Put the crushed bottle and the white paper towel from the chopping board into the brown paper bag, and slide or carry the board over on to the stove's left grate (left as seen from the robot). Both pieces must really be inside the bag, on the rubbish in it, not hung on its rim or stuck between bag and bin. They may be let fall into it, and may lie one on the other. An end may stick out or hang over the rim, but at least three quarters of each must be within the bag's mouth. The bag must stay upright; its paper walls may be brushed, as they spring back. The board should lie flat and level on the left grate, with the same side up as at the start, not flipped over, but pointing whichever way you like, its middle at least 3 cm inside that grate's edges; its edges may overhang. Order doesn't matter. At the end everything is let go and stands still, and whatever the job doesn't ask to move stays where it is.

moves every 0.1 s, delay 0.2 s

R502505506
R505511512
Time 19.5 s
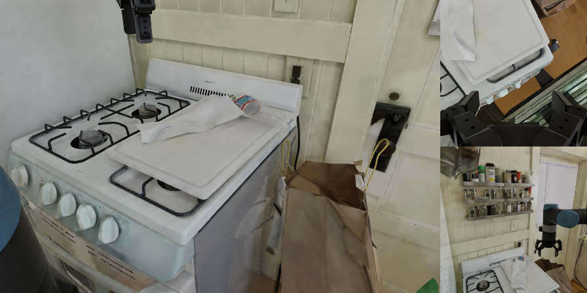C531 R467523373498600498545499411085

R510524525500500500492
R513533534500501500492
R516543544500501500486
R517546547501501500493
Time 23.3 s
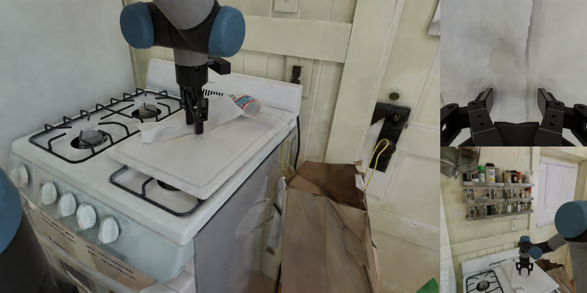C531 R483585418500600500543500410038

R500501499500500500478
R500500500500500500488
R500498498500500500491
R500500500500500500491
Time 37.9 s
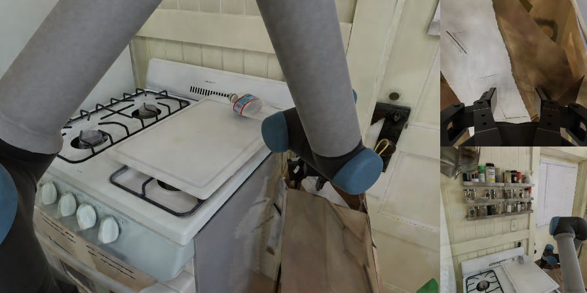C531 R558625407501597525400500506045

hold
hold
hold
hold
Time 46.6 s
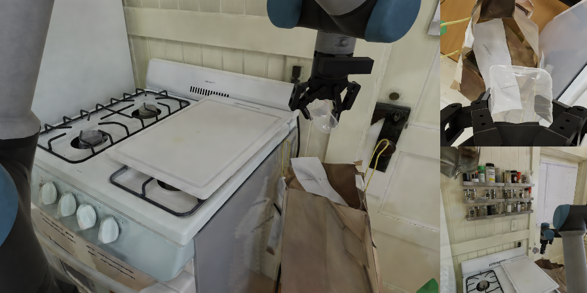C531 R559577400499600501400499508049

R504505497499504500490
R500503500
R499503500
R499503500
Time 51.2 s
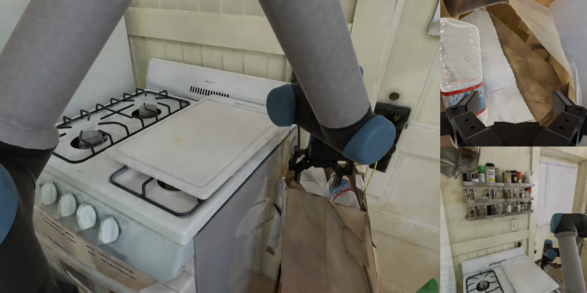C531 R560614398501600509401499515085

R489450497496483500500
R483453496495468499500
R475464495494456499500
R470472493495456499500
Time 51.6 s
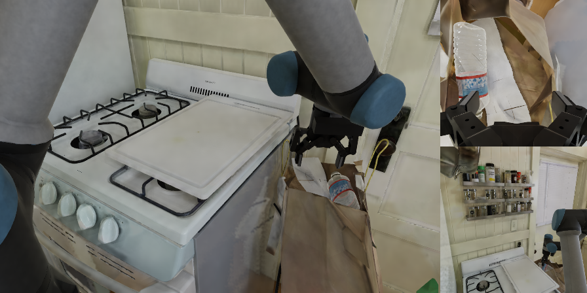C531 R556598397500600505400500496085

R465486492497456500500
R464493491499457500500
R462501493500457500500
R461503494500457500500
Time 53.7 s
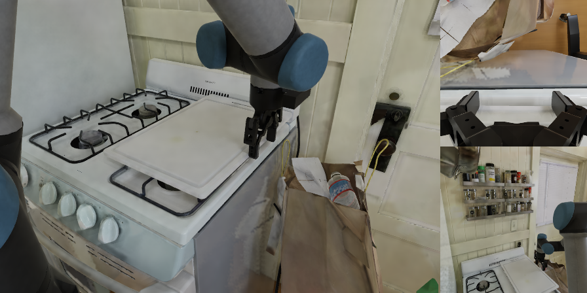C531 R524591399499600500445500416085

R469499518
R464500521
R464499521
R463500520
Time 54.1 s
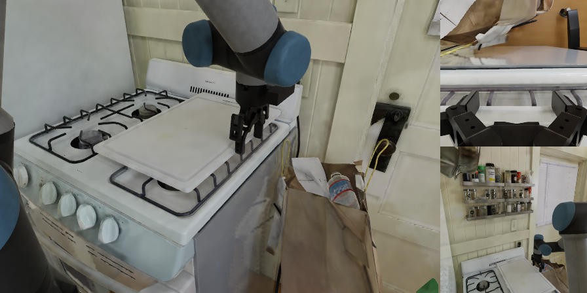C531 R513591405499600500445500416085

R463499520
R463500520
R464499520
R464499520500499500500
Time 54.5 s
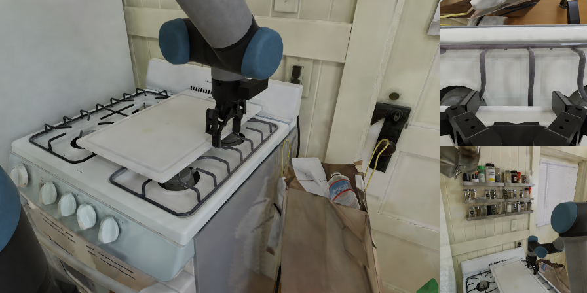C531 R500591413499600500445500416085

R464499521
R464500521
R464501521
R464501520
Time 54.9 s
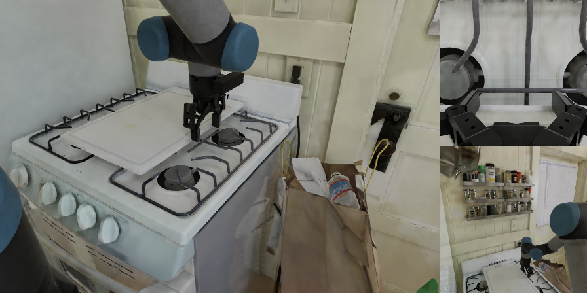C531 R487591420499600500446500416085

R463500521
R463501521
R463501521
R464502521
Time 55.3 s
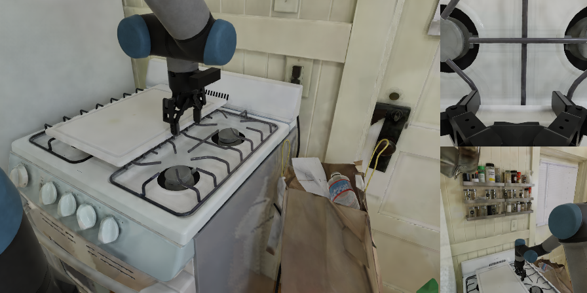C531 R473591427500600500446500416085

R464501521
R471501517
R477501513
R488501507
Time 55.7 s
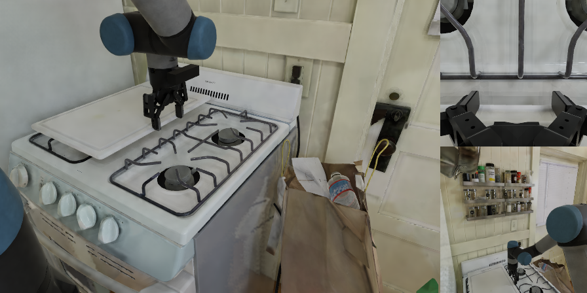C531 R461591434500600500446500416085

R495501504
R500502501
R500502501
hold
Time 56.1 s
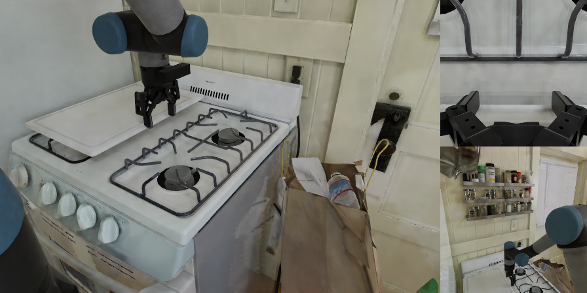C531 R458591436499600500446500416085

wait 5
R505495498
R509490495
R515475491
R517463489
R520448488
R520442488
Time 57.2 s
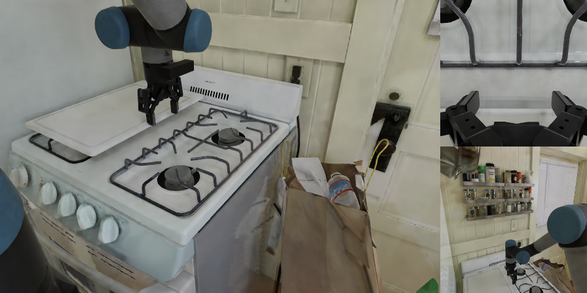C531 R462584433499600500446499416085

R519443489
R517449490
R513463493
R510472495
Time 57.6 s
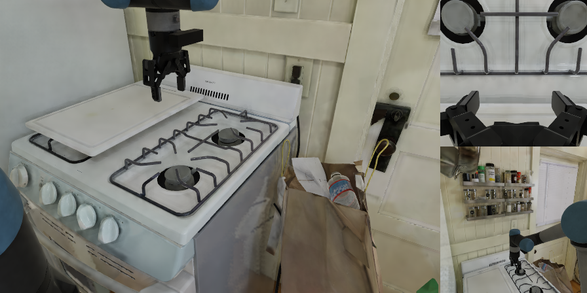C531 R468565429499600499446499416085

R505486497
R503492499
R501497500
R501497500
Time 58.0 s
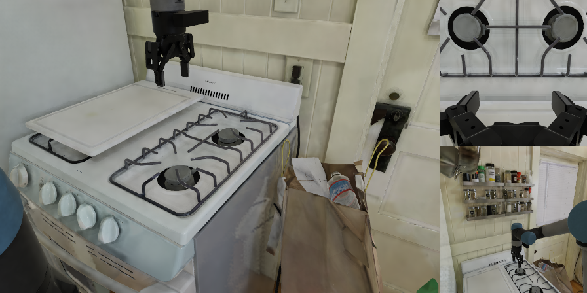C531 R470559428499600500446499416085

R501498499
R501498499
hold
hold
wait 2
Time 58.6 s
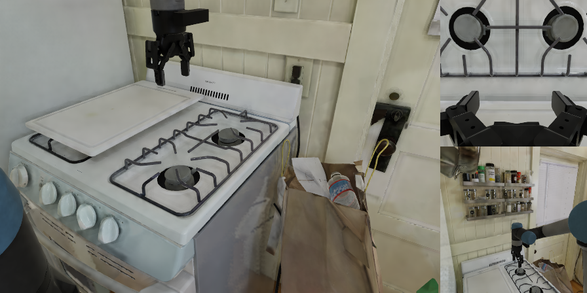C531 R470558428499600500446500416085

hold
hold
hold
hold
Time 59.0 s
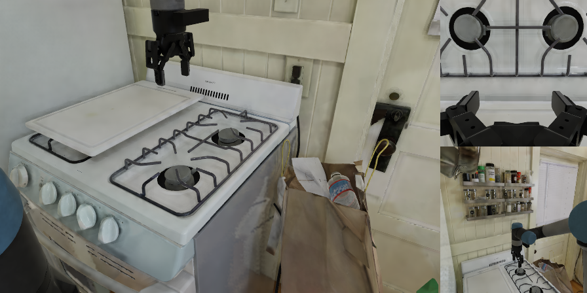C531 R470558428499600500446500416085

hold
hold
hold
hold
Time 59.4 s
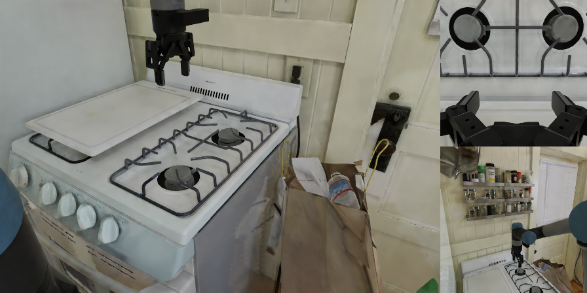C531 R470558428499600500446500416085

hold
hold
hold
hold
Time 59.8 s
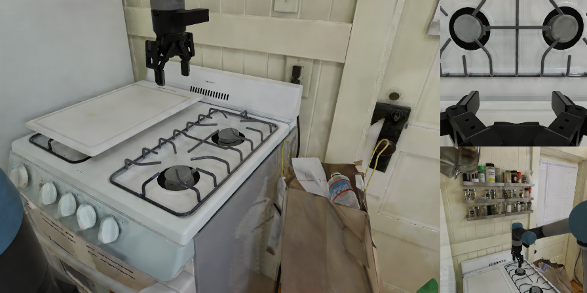C531 R470558428499600500446500416085

done
